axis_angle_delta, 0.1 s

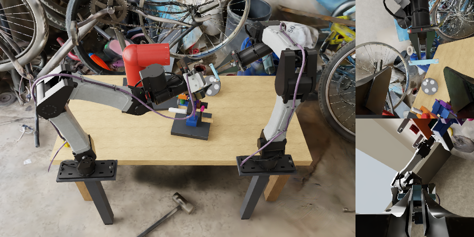R 243 -156 717, -5 84 -54, -68 -42 -60, 14. L 180 -93 763, 43 -89 14, -61 -40 -68, 86. Camera -578 26 1402, 66 -3 -75, -4 -100 0

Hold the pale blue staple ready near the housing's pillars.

right position: -1.1 0.8 2.8; rotation: 0.63 -0.73 0.27 6.3; gripper: 0.0
left position: 0.0 0.0 0.0; rotation: -0.45 -0.54 0.71 0.1; gripper: 8.7
